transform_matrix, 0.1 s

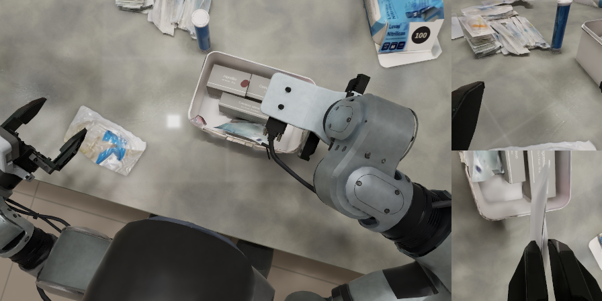R 278 -88 243, 25 14 -96, 97 -8 24, 6. L 158 289 172, 91 -32 -25, -32 -95 3, 82. Camera 157 4 695, 7 2 -100, 31 -95 0
right matrix: 0.048 0.968 0.246 0.278 0.987 -0.083 0.135 -0.088 0.151 0.236 -0.960 0.243; gripper: 0.006
left matrix: 0.251 -0.319 0.914 0.158 -0.052 -0.947 -0.317 0.289 0.966 0.032 -0.255 0.172; gripper: 0.082

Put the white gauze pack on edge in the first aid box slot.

right matrix: 0.060 0.974 0.217 0.276 0.989 -0.088 0.123 -0.077 0.138 0.207 -0.969 0.249; gripper: 0.000
left matrix: 0.251 -0.321 0.913 0.158 -0.053 -0.947 -0.318 0.288 0.967 0.032 -0.254 0.172
